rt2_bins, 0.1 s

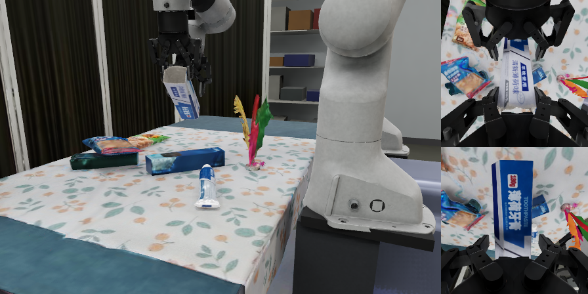R 459 58 195, -16 51 -85, -95 -30 0, 85. L 439 126 252, 6 -16 -99, -95 -30 0, 56. Camera -31 873 282, 41 -88 -25, -91 -42 -1

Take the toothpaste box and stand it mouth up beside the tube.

0 129 122 136 128 128 128 0 126 130 129 130 129 129 88
